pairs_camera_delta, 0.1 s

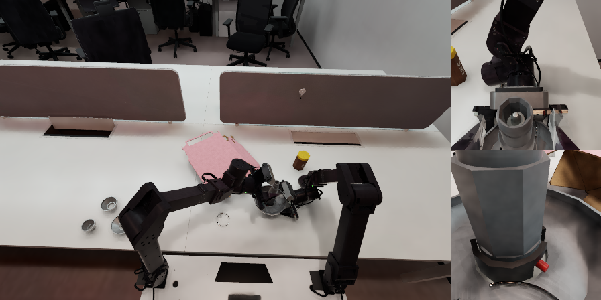R 199 229 849, -95 30 11, -16 -76 64, 73. L 181 141 739, 92 14 36, 12 77 -63, 56. Camera 817, 2 -64 -77

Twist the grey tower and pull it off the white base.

R: position x=+0 y=+0 z=+0 rotation rx=-0.2 ry=+0.0 rz=+0.0 grip=-13 | L: position x=+0 y=-2 z=+2 rotation rx=-0.3 ry=-0.3 rz=-1.1 grip=-40
